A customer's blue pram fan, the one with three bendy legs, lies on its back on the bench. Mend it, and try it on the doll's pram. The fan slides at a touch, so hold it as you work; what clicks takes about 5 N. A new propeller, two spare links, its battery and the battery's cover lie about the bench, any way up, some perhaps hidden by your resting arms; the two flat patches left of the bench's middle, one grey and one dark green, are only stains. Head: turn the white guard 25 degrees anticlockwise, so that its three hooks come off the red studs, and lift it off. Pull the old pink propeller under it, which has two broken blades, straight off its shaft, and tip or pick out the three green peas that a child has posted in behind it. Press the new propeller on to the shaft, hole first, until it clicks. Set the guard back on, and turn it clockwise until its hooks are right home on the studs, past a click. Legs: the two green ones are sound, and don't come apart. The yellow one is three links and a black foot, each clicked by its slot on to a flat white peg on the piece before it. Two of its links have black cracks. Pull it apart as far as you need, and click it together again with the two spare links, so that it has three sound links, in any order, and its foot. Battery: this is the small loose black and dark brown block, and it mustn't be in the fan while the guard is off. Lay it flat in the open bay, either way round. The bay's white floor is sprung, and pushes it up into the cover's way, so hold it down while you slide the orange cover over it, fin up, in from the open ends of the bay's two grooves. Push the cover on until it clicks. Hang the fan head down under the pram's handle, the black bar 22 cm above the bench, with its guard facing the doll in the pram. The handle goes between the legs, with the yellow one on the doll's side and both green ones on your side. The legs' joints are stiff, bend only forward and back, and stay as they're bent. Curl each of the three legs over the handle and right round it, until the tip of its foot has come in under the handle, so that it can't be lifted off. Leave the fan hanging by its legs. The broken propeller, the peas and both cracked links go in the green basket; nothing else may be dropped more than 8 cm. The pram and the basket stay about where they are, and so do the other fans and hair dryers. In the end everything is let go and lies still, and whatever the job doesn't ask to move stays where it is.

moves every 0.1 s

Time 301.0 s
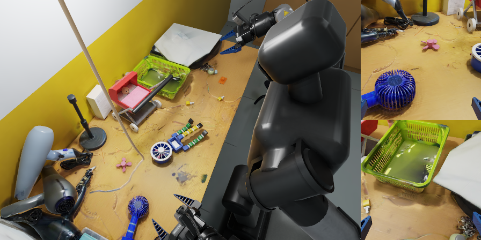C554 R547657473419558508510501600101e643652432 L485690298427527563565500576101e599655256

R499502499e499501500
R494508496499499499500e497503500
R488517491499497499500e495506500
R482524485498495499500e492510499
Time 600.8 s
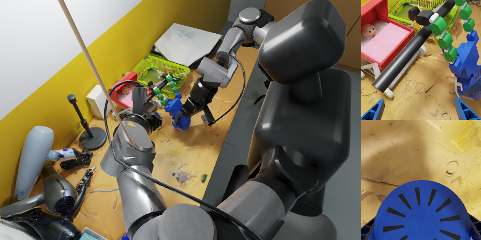C554 R500697392462592494433467434084e565618447 L468652368501556583600500498068e499592257

R488504508504500505490 Le499506498
R488504509504500505490
R492503506502501503490
R492503506502501503490
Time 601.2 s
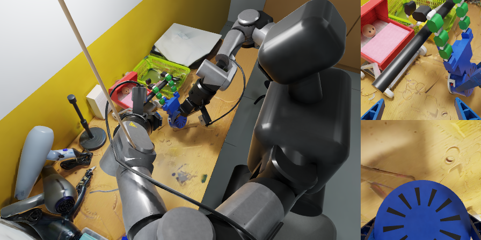C554 R496697395456590498435466432084e565619447 L468652368501556583600500498068e498594256

R488502508504500505490
R487503509504500506490
R488503509504501506490
R489503509504501505490
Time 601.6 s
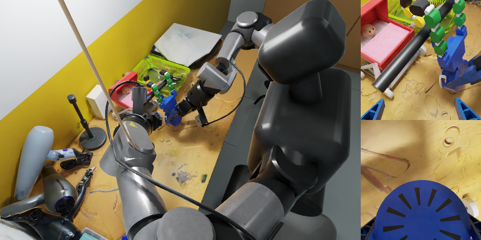C554 R490698398448585503438464430084e565621446 L468652368501556583600500498068e498594256

R489503509504501505490
R489502509504501505490
R490502508504500505490
R491502508503500505490
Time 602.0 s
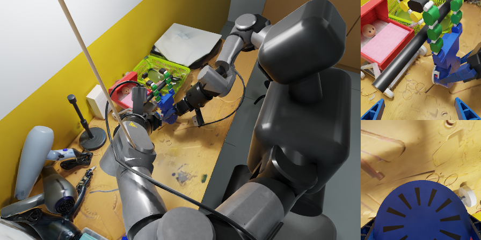C554 R486697401441580507441463428084e565623446 L468652368501556583600500498068e498594256

R495502506502501503490
R495501505502501502490
R493500505503501503490
R492501506503501504490
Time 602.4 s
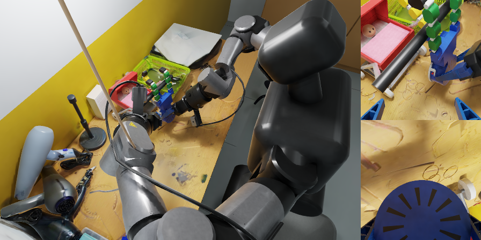C554 R484697402437577510443463427084e565624446 L468652368501556583600500498068e498594256

R493501506502500504490
R495501506502500503490
R497501505
R496501505502501502490
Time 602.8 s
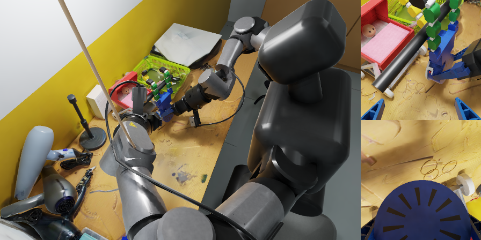C554 R482697403434574512445462426084e565625446 L468652368501556583600500498068e498594256

R495501505502501503490
R496502504502501502490
R496501505502501502490
R496500504
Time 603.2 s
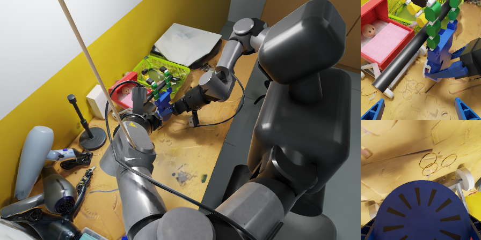C554 R480697405431571514446462425084e565627445 L468652368501556583600500498068e498594256

R496501505502501502490
R496501505502501503490
R497501504502501502490
R497501504502501502490
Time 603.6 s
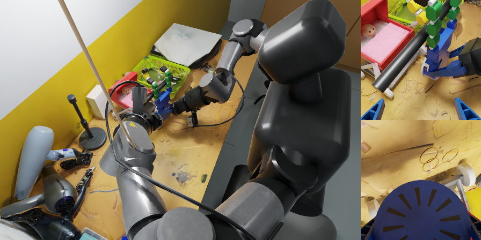C554 R479696406429568516447462424084e565627445 L468652368501556583600500498068e498594256

R495500504
R496502504502500502490e497498498
R496501504502500502490
R496499503502500502490
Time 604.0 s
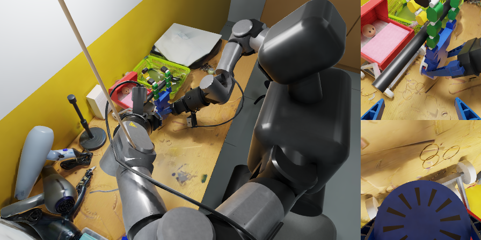C554 R478697406427566517448462423084e564627445 L468652368501556583600500498068e498594256

R496499503
R498501502
R499501502
R499501502
R499501502
R499501502
R499500502
R499500502
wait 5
R501501501500501499490
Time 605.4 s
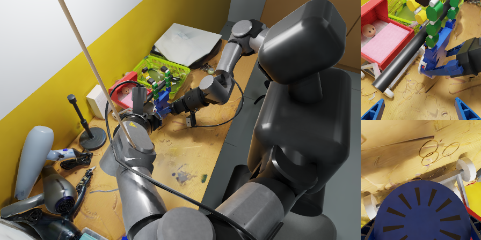C554 R478697407427566518448462423084e564628445 L468652368501556583600500498068e498594256

R502502501
hold
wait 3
L504499504498503500500
L508498508497506500500
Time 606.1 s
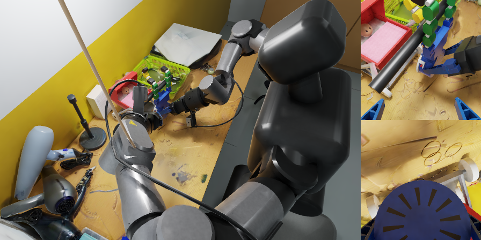C554 R478697407427566518447463424084e564628445 L469652369504558581600500495068e498593257

L509496512497507501500
L509496512497507502500
L508496510497505501500
L508497509497505501500
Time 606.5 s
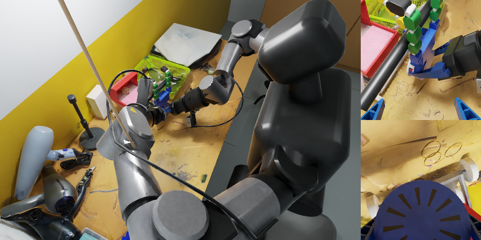C554 R478697407427566518447463424084e564628445 L473651373510562578599501487068e495592263

L509497510497506501500
L510497511496507501500
L509496512496507501500
L507496510498505501500
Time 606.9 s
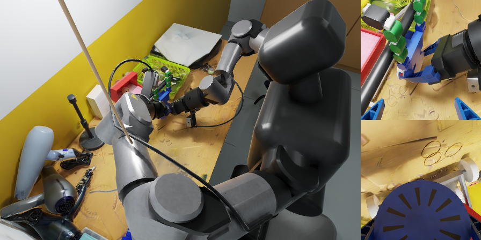C554 R478697407427566518447463424084e564628445 L477650377517566573597501477068e493591269

L508497510498505501500
L509497511497506501500
L510496512497507501500
L509496511496507501500
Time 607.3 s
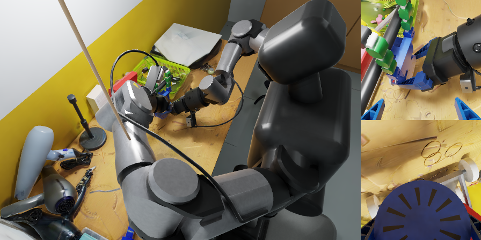C554 R478697407427566518447463424084e564628445 L481650380522570568595500469068e492590275

L508496510497505501500
L508496511499504501500
L508498511499504501500
L509497513499504501500
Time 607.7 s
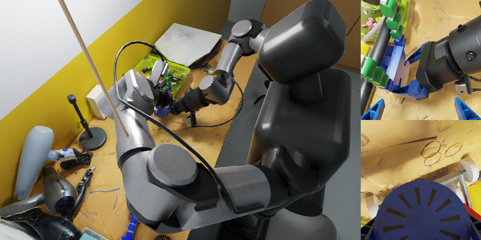C554 R478697407427566518447463424084e564628445 L484649385526572565593500463068e491589281

L507497510499503500500
L506498510499502500500e497505509
L507498512500502500500e497505510
L509498514
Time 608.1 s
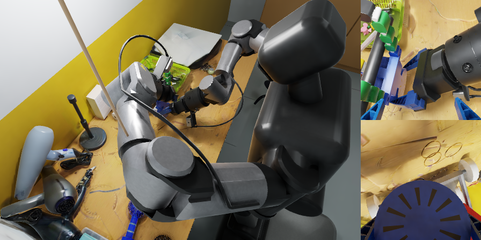C554 R478697407427566518447463424084e564628445 L487648389528572563592500460068e490590285

L505499508
L499498505
L495499505
L492498507
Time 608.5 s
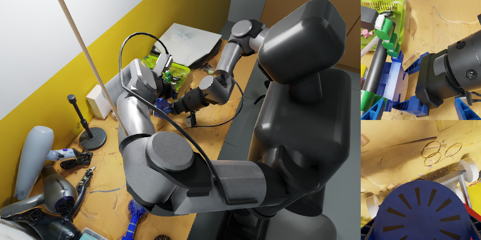C554 R478697407427566518447463424084e564628445 L486648391528572563592500460068e489590288

L490498508
L489498509
L491498508
L490500508
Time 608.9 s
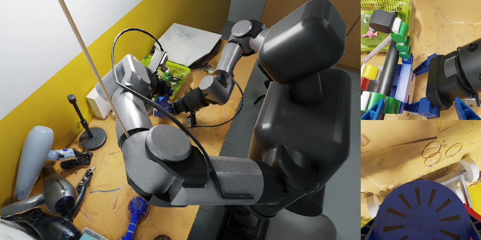C554 R478697407427566518447463424084e564628445 L482647394528573563591500459068e489591292

L488502508
L488503509
L491502506
L491503506500502500500
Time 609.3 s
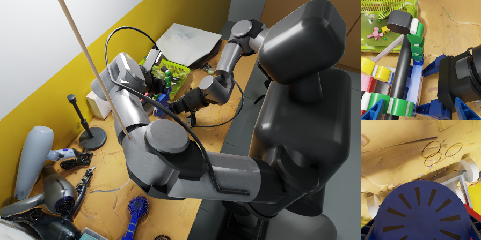C554 R478697407427566518447463424084e564628445 L478648397529572563591500459068e488593297

L489505507500503500500
L489506507500502500500
L491508506500503500500
L491510506500503500500
